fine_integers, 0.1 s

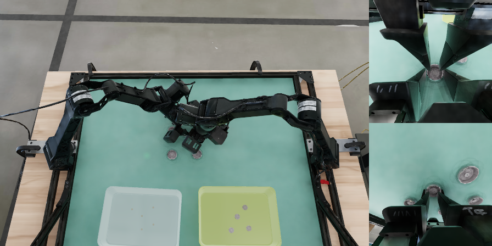R 107 -24 30, 14 18 -97, -84 54 -2, 16. L 112 -16 12, -44 -69 -58, -85 53 3, 35. Camera -300 12 1017, 41 1 -91, 0 -100 -1
10708,-2399,2955,-14067,25737,1348,1622,11155,-1628,1246,11043,-19448,5364,3516

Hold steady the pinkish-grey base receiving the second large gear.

9983,-2608,4075,-14027,25692,1404,2796,11099,-1587,1400,11059,-19493,5327,4800
